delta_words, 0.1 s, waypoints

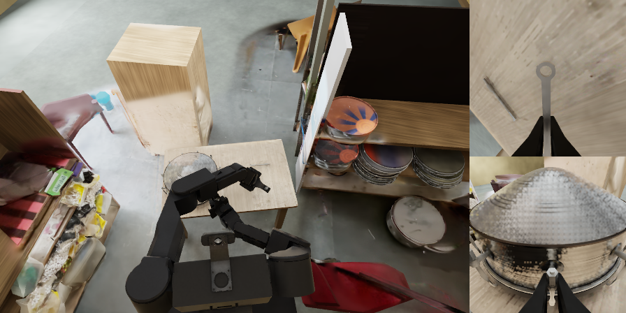R -145 1199 593, -61 22 76, 78 1 63, 9. L 74 1215 684, 25 90 35, -54 43 -73, 7. Camera 1281, -2 82 57, 100 2 0

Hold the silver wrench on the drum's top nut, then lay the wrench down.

R right 6 down 16 tipnear 2 cw 1 tipright 2 close 9 L left 2 down 29 near 5 tipnear 1 close 7
